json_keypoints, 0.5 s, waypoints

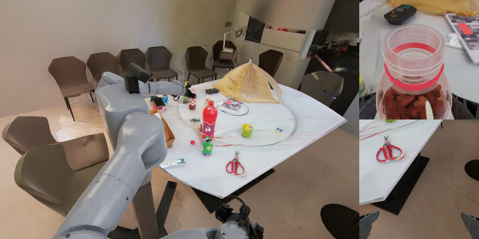R 248 -399 169, 74 32 -60, 37 -93 -3, 82. L 665 516 124, 78 22 -58, 27 -96 0, 64. Camera -108 -557 795, 42 71 -57, 86 -51 0
{"right": {"points": [159.6, -436.7, 240.4, 229.0, -351.5, 170.2, 267.1, -446.0, 167.3]}, "left": {"points": [570.8, 489.8, 193.9, 676.4, 476.0, 124.4, 653.4, 556.8, 124.2]}}

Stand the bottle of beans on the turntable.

{"left": {"points": [571.0, 490.1, 190.2, 671.2, 496.0, 120.9, 659.4, 537.5, 120.8]}}
